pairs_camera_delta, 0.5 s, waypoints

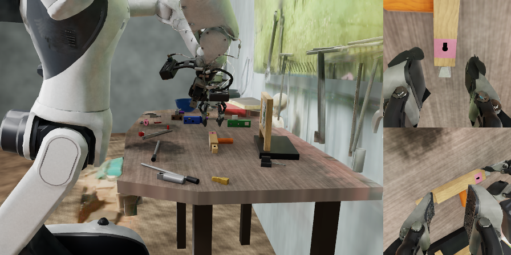R 10 -80 1031, -26 65 71, 27 -66 70, 34. L 76 -13 1211, 1 100 -3, -100 1 -4, 40. Camera 336, 0 -97 -24

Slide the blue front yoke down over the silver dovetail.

R: position x=+0 y=+0 z=+0 rotation rx=+0.0 ry=+0.0 rz=+0.0 grip=+1 | L: position x=-25 y=-59 z=+98 rotation rx=-4.6 ry=-32.2 rz=-12.5 grip=+1
